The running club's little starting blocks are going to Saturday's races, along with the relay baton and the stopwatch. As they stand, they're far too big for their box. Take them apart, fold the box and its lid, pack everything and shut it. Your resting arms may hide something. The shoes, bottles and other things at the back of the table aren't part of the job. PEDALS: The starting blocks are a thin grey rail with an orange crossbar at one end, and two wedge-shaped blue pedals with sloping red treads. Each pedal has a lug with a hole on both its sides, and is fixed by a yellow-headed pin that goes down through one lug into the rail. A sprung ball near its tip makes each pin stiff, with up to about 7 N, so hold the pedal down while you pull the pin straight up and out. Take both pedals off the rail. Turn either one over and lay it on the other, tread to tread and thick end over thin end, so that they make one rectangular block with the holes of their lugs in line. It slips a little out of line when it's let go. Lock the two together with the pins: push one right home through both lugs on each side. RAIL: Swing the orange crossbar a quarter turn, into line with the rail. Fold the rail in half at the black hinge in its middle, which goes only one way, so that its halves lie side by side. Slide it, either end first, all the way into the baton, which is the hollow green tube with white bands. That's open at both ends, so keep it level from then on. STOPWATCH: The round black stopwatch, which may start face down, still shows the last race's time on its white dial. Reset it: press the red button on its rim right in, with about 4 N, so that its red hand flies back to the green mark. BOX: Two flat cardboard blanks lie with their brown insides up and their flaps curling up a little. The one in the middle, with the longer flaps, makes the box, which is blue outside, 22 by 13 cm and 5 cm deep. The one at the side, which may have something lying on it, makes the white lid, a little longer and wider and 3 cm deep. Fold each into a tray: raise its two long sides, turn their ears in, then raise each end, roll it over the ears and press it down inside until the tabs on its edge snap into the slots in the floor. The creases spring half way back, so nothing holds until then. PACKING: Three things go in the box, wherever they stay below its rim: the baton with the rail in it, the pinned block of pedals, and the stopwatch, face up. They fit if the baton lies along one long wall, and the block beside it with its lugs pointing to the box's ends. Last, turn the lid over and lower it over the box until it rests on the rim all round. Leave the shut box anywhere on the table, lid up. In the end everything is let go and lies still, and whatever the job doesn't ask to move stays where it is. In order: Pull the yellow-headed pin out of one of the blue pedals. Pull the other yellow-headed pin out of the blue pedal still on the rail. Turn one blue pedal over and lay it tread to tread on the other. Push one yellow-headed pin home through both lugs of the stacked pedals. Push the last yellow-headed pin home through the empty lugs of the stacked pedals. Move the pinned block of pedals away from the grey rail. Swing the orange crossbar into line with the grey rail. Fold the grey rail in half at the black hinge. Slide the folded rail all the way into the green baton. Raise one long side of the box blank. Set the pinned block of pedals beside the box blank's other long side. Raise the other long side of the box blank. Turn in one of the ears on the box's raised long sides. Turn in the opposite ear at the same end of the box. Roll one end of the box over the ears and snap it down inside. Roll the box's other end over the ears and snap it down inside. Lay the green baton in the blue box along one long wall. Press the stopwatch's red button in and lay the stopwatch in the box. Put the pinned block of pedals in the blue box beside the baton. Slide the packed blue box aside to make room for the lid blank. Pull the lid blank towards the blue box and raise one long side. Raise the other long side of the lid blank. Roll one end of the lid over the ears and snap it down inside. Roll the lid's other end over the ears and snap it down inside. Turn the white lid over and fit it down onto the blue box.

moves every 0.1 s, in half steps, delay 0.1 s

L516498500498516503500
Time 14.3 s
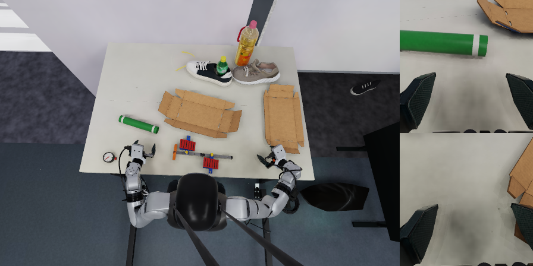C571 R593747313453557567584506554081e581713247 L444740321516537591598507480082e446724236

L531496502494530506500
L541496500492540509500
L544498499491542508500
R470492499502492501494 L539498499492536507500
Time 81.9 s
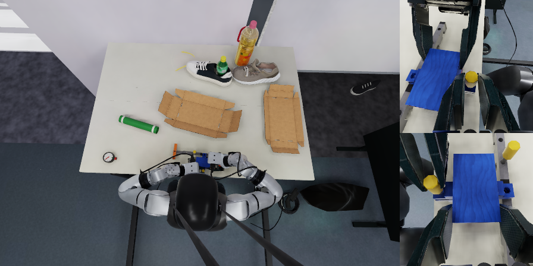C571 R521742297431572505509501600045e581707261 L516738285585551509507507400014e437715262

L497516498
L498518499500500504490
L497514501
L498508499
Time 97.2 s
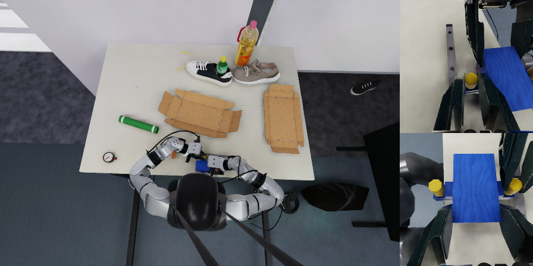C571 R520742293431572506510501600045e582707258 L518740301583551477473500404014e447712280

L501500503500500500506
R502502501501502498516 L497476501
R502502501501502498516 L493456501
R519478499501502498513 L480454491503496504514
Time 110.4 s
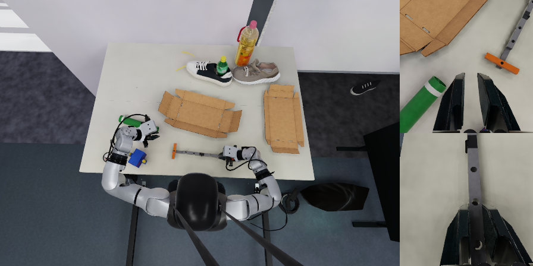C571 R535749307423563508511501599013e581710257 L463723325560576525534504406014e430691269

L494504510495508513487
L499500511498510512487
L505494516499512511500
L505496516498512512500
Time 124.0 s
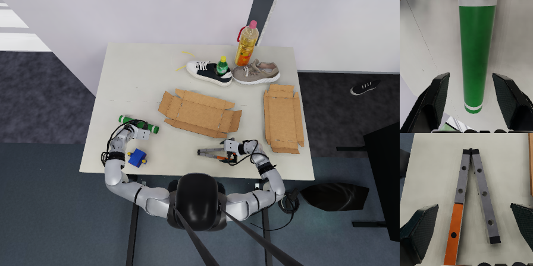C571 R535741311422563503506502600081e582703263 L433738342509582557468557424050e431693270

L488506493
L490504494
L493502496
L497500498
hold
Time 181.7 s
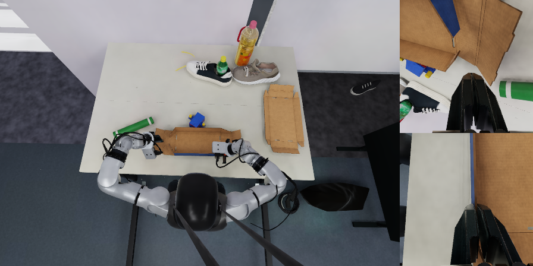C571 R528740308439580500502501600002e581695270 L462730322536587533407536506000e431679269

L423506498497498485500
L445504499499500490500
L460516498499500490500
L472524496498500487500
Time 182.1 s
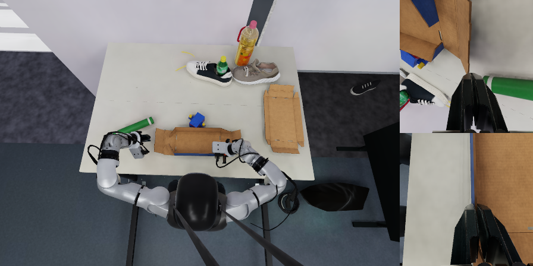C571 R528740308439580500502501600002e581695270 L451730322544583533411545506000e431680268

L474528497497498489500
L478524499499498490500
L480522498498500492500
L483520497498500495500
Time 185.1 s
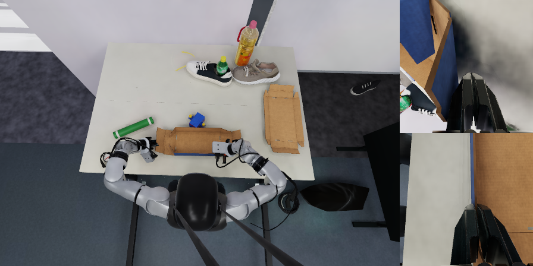C571 R528740308439580500502501600002e581695270 L463747322560573531422562506000e432690271

L569464504503498520500
L561466502502500513500
L544464499501500514500
L530458501502500522500
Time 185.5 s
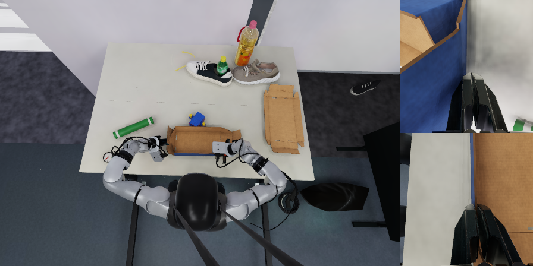C571 R528740308439580500502501600002e581695270 L472743322551580532415552506000e432688271

L530452501502502517514
L526454499501502510507
L523470499501502503513
L524484498501502498509
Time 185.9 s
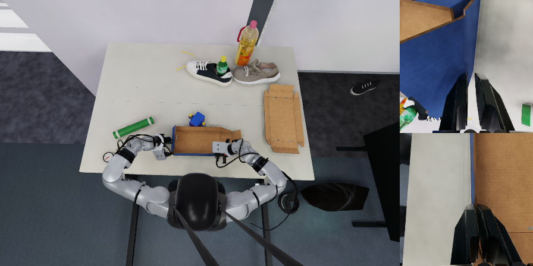C571 R528740308439580500502501600002e581695270 L474737322542585533409542506009e432685272

L523496499500502496522
L525500500501502494517
L530504501500502496517
L536508497500502496509
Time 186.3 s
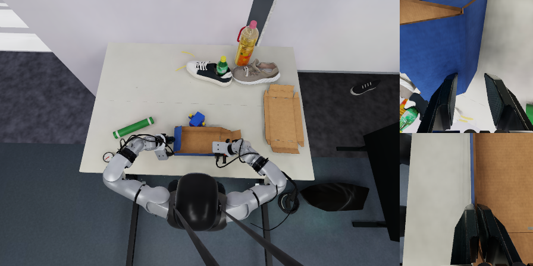C571 R528740308439580500502501600002e581695270 L476737322541585533409542506033e433686273

L534514496501502503505
L528518495500502512500
L519522495500502521500
L512524495500502528500
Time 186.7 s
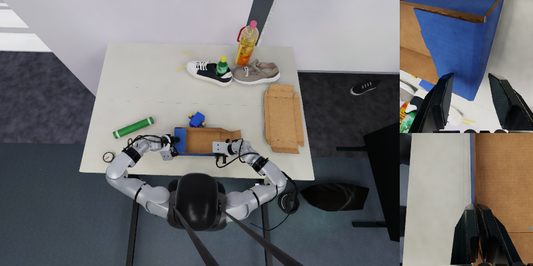C571 R528740308439580500502501600002e581695270 L481740322538586533408538506040e434688276

L504524497500502532489
L498522499502502533489
L496514500502502524494
L496510500502502522491
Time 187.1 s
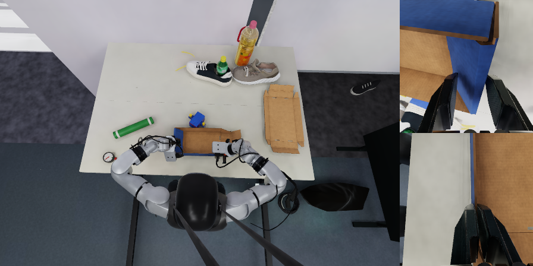C571 R528740308439580500502501600002e581695270 L482744322523592533403522507030e437690280

L495508502502502522491
L495508502503502520495
L492506502503500520492
L487504502502500522493
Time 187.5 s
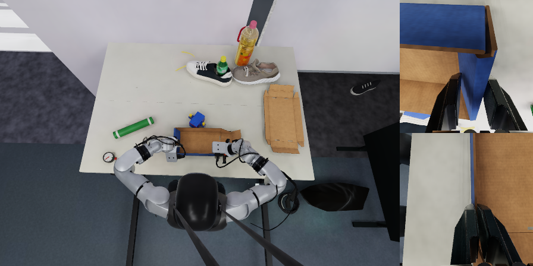C571 R528740308439580500501501600002e581695270 L480747321512594533401510507021e439691282

L490498501502502517481
L492496502502500513484
L499494502502502505491
L501494503501502503491
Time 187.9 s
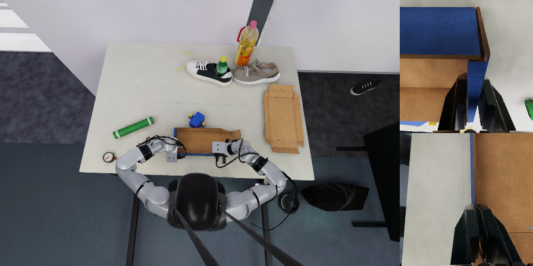C571 R528740308439579500501501600002e581695270 L479747321503594533400501507009e440692283

R503502499 L502494501502502501492
R503502499 L502494501
R504502500 L502494501
R503502499 L502494501
R504502497 L502496501
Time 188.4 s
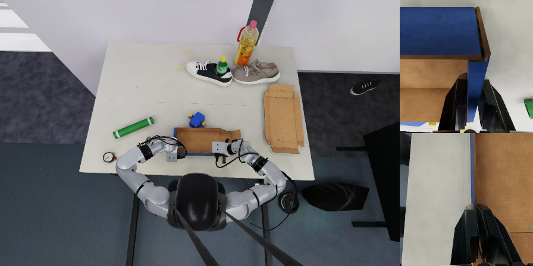C571 R528740308439579500501501600002e581695270 L479747322502594533400500507009e440692283

R503502499 L502496501
R503502499 L503496502
R504502500 L503498502
R504500500
hold
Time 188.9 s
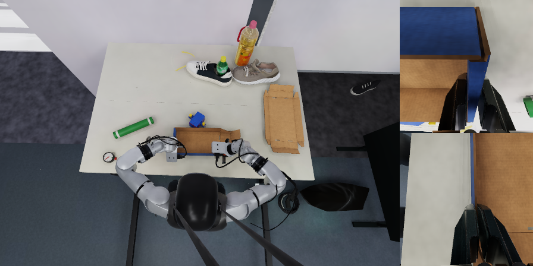C571 R528740308439579501501500600002e581695270 L478747322502594533400499507009e440692283

hold
R503502499498500499514
R503500499498500499512 L500500500
R501498503502502501521
R494492503503498504514
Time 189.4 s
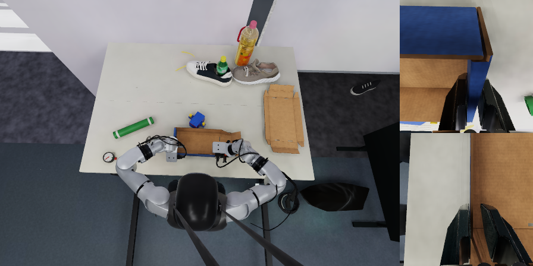C571 R529742308441581499503503600015e581695270 L479747322502594534400499509009e440691283

R502464501505496503507
R511436501505494503500
R513430498503494502500
R507456495508484498500
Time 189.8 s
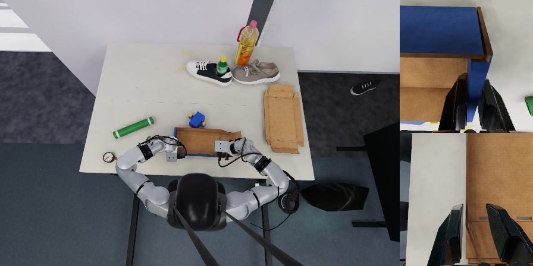C571 R532735309441581502502499600025e582692268 L479747322502594534400499508009e440691283

R508480493517474491500
R508494493523466488500
R509498496525464484500
R508502493525462484494
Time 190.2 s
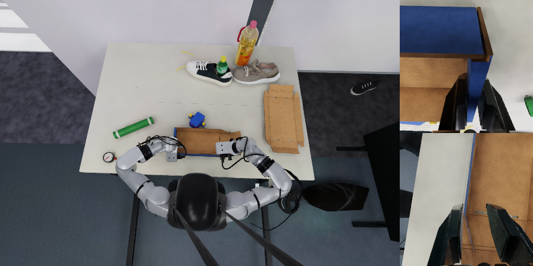C571 R533731308445583501487490599025e583688267 L479747322502594534400499508009e440692283

R510502494525462484494
R510502494525464484494
R511502492523464483500
R511504492523464483500
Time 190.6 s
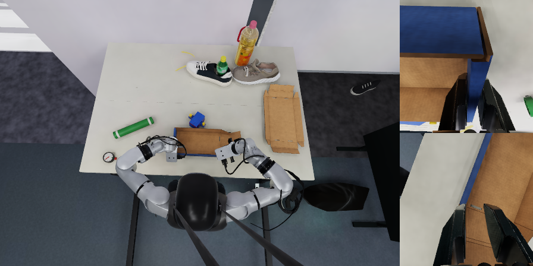C571 R534731307453588503465478591019e583687266 L478747322502594533400499508009e440692283

R511504492523464483500
R511504492523464483495
R511504492523464483495
R511504492522464485495
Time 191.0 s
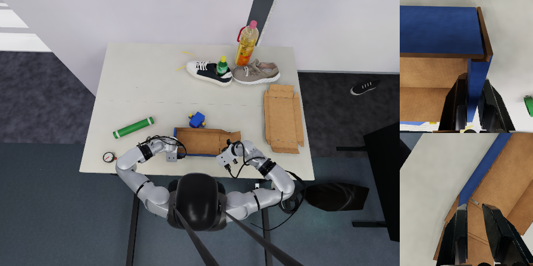C571 R536731306461592507444470578015e584686264 L478747322502594533400499508009e440692283

R511504492522464485500
R513504493522464485500
R510504494525462484500
R510504494525462484500
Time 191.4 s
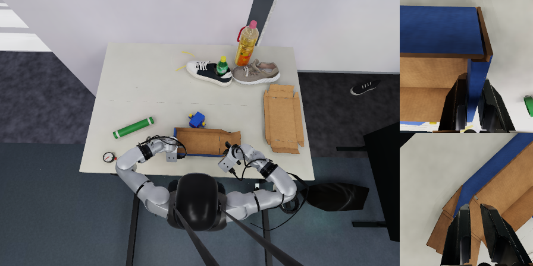C571 R538731304468594513427466559012e585684262 L478747322502594533400499508009e440692283

R510504494525464484500
R510502494524464486500
R510502494522464485500
R510502494522464485495
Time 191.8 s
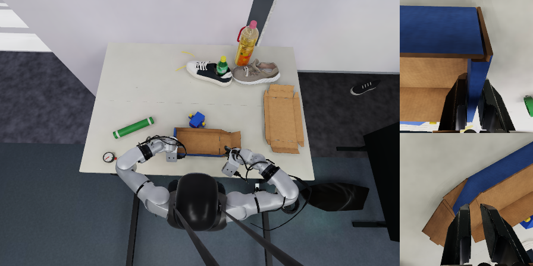C571 R539731303473594521413467536012e585682259 L478747322502594533400499508009e440692283

R508504493522464485495
R510504494525464484492
R510504494525464484500
R506502497515476490500
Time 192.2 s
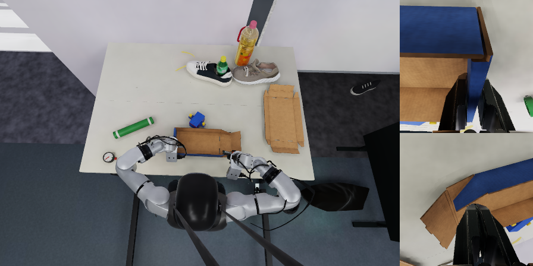C571 R541732302476593530405472512000e586680256 L478747322502594534400499508009e440692283

R501502498505488496500
hold
hold
hold
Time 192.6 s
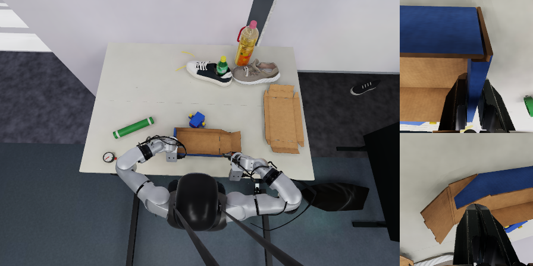C571 R541732301477592532403475503000e586679255 L478747322502594534400499508009e440692283

hold
R499522490502504501500
R499544481502510501500
R495550493502508501500
